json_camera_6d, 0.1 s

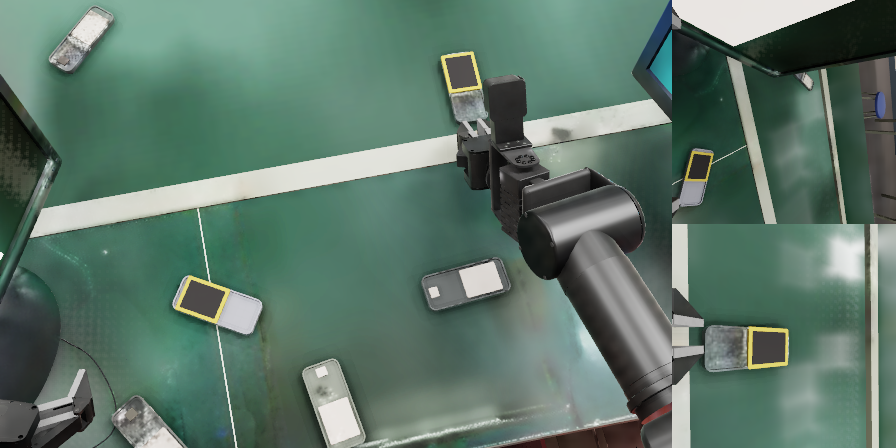R 192 -127 1203, -14 -46 88, 98 -18 6, 15. L -302 139 865, 7 -57 82, 100 8 -2, 107. Camera 1131, 0 -35 -94
{"right": {"position": [0.192, -0.127, 1.203], "rotation": [-0.126, -0.870, -0.476, 0.982, -0.176, 0.062], "gripper": 0.015}, "left": {"position": [-0.302, 0.139, 0.865], "rotation": [0.053, -0.819, -0.571, 0.996, 0.081, -0.024], "gripper": 0.107}}

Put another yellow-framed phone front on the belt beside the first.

{"right": {"position": [0.179, -0.108, 1.185], "rotation": [-0.166, -0.862, -0.479, 0.968, -0.236, 0.088], "gripper": 0.056}, "left": {"position": [-0.302, 0.139, 0.865], "rotation": [0.053, -0.819, -0.571, 0.996, 0.081, -0.024], "gripper": 0.107}}
